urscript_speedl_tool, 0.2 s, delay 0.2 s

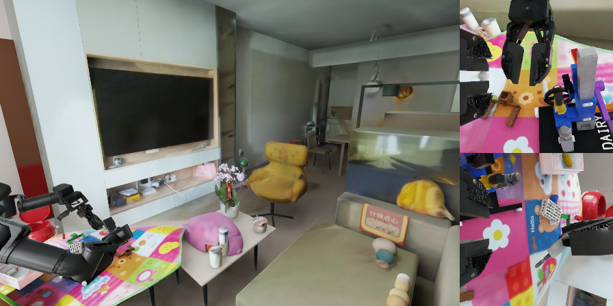R -763 871 1140, -67 57 47, 55 -5 84, 28. L -819 778 1184, 65 75 -13, -68 65 35, 13. Camera 1021, 0 24 97, 100 0 0

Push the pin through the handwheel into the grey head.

speedl(in_tool([0.087, 0.054, 0.001, -0.58, 0.30, -0.11]), a=5) # right
rq_move(172) # right
speedl(in_tool([-0.012, 0.008, 0.004, -0.11, -0.01, -0.68]), a=5) # left
rq_move(255) # left
